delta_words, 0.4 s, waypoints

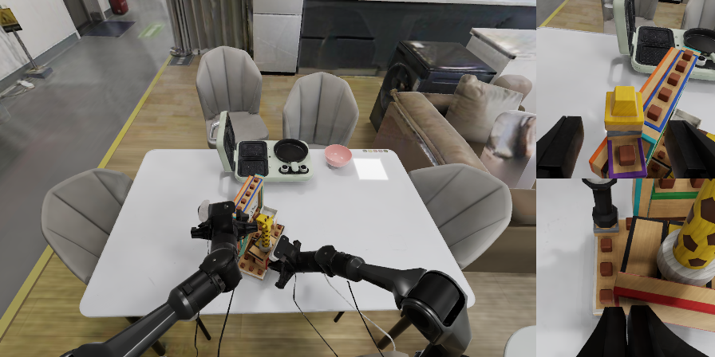R 37 792 379, -64 71 29, 41 0 91, 0. L -98 573 405, -12 44 89, 99 -1 14, 53. Camera 875, 2 73 69, 100 -2 0

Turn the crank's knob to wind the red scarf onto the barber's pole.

R right 11 up 4 near 9 tipaway 0 L tipaway 0 open 1
